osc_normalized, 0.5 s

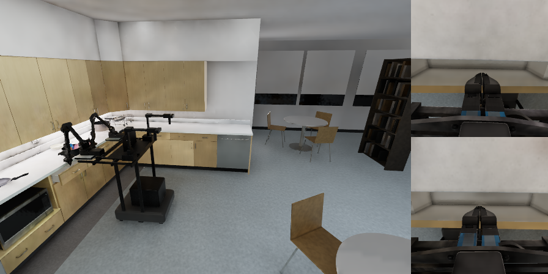R 328 -250 -30, 21 1 -98, 0 -100 -1, 0. L 334 198 -27, 19 -7 -98, 3 -100 8, 0. Camera -1610 2239 1136, 10 -94 -33, -99 -11 0

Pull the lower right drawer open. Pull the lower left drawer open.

[-0.240, 0.004, -0.113, -0.011, 0.037, -0.004, 1.00, -0.224, 0.017, -0.134, 0.052, 0.005, 0.001, 1.00]
